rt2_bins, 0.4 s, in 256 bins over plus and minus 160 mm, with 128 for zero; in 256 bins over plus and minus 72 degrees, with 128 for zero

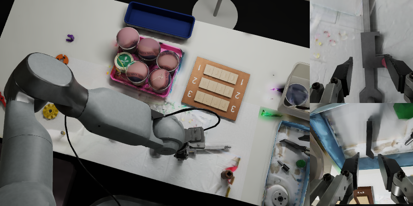R 411 -377 63, 9 38 -92, -97 23 -1, 29. L 304 -16 61, 6 -20 -98, -96 -29 0, 45. Camera 142 42 1317, 22 6 -97, 26 -97 0

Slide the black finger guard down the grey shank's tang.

0 128 130 122 129 127 129 184 129 125 122 128 128 128 144
